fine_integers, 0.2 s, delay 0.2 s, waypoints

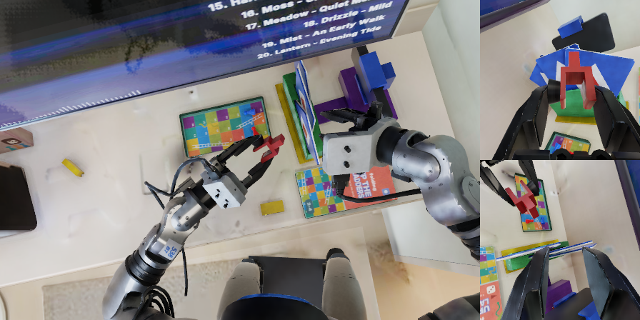R 322 -56 229, 40 70 -60, 83 0 55, 30. L 302 44 155, 65 -76 -3, -68 -57 -47, 38. Camera 156 -6 850, 18 12 -98, 3 -99 -12
32172,-5645,22938,-16663,-21209,-13386,2968,30234,4380,15487,16264,-12998,19916,3765

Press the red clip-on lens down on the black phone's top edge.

30425,-977,20716,-10801,-27437,-8261,2924,30454,4705,15714,16275,-13003,20088,0
